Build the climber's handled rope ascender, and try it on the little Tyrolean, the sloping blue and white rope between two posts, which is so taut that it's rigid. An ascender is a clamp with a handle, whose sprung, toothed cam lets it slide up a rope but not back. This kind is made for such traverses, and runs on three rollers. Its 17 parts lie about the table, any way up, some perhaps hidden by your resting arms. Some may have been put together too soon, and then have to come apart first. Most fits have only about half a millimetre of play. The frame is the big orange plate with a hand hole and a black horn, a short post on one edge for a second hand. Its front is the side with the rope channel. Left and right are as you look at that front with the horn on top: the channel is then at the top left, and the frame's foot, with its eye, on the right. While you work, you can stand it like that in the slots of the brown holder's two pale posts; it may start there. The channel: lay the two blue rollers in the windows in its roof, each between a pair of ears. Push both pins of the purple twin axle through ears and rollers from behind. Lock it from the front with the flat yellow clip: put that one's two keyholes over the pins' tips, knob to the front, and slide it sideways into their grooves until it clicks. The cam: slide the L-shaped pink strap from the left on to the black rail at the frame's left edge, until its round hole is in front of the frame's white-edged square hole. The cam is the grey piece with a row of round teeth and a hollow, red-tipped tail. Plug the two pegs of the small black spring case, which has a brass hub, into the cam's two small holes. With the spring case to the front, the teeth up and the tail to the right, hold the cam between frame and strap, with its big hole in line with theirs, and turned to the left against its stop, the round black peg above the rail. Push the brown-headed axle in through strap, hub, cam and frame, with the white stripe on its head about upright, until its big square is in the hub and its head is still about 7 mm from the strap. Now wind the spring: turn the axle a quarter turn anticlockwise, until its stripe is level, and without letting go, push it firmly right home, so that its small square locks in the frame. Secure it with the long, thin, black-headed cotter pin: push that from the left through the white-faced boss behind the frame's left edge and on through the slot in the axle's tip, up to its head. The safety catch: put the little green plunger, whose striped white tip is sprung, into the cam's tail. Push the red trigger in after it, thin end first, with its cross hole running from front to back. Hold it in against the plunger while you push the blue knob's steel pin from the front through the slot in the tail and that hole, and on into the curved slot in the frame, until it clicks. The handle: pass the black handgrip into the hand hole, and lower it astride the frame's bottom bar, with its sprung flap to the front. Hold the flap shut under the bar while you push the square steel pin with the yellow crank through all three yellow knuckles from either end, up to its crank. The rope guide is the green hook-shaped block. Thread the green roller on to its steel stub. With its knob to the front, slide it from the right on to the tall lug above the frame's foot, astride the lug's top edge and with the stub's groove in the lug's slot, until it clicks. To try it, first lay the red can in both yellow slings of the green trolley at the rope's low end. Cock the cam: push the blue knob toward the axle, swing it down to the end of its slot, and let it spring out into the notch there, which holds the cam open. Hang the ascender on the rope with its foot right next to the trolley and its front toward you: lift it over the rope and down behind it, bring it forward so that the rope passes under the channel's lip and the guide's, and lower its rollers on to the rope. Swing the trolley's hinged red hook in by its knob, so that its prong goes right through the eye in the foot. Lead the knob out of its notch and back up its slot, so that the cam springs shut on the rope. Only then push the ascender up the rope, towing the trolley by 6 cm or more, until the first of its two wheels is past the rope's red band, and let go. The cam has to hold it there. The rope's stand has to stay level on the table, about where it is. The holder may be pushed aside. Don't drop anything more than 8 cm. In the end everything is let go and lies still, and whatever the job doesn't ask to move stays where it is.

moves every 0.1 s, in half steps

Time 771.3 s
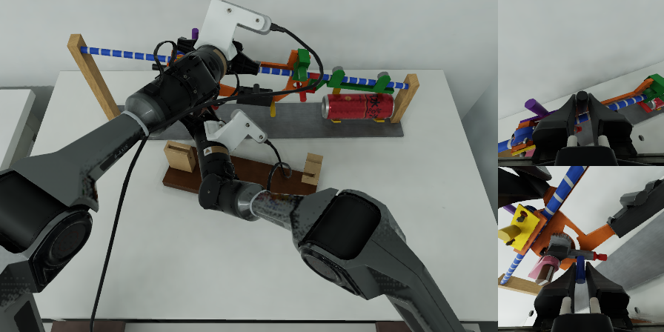C560 R472649372478515596557582500013 L487622388516550585595517472018

R489482497507498501490
R489482497507498501490
R489482497507498501490
R489482497507498501490
R492484498
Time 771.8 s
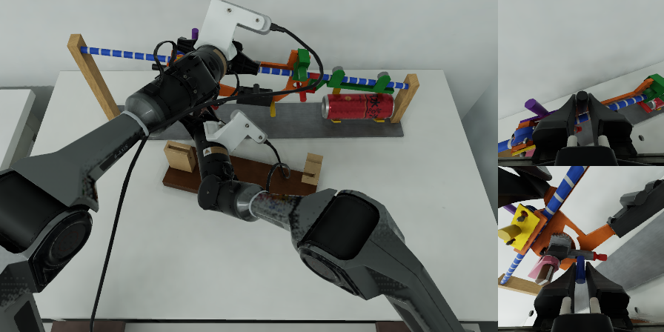C560 R472649372478515597557582500013 L487622388516550585595517473018

R492484498
R492486498
R495486498
R495488498
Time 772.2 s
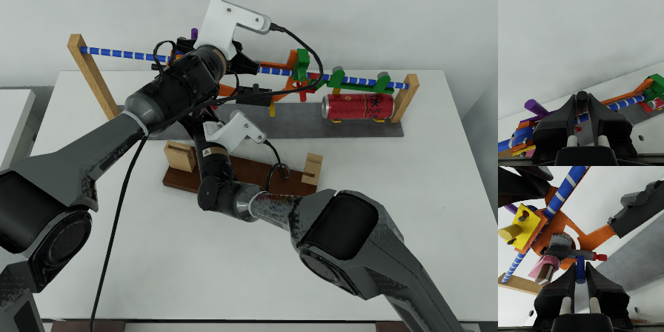C560 R471649372478514597557582501013 L487622388515550585595518473018

R495488498
R496490497
R497492499
R497494499
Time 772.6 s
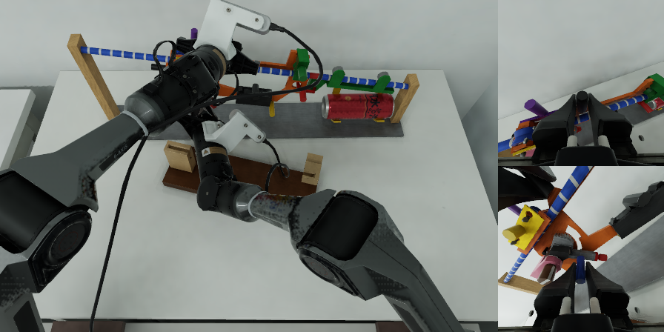C560 R471648372478513597557582502013 L486622388515550585595518473018

R497496499
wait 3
R504498500497500499490
R509498500
R516498501496500497490
R521502500494500497490
R522500499494500497490
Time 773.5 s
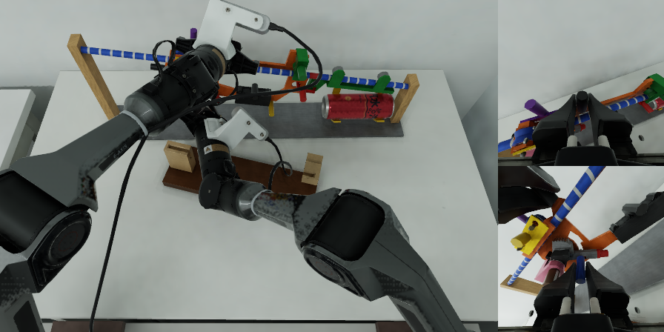C560 R472646372478513597556583502013 L486622388515550585595518473018

R522500499494500497490
R522498499494500497490
R521502500494500497490
R519506501494498497490
